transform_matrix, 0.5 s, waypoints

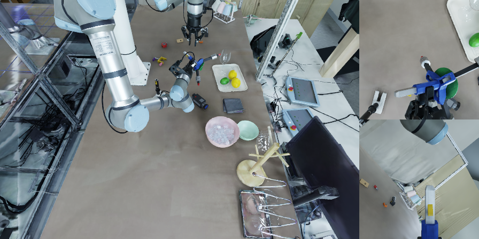R 463 -169 270, 26 97 -1, 61 -16 78, 20. L 460 -177 395, 0 -1 -100, 97 -24 0, 30. Camera 439 -1150 1009, -3 58 -82, 100 6 0
right matrix: -0.748 0.611 0.260 0.463 0.206 -0.158 0.966 -0.169 0.631 0.775 -0.008 0.270; gripper: 0.020
left matrix: 0.241 0.971 -0.001 0.460 0.971 -0.241 -0.008 -0.177 -0.008 0.001 -1.000 0.395; gripper: 0.030

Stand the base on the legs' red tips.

right matrix: -0.006 0.959 0.284 0.462 0.027 -0.283 0.959 -0.170 1.000 0.013 -0.025 0.270; gripper: 0.000
left matrix: 0.240 0.971 -0.002 0.461 0.971 -0.240 -0.005 -0.176 -0.005 -0.001 -1.000 0.394
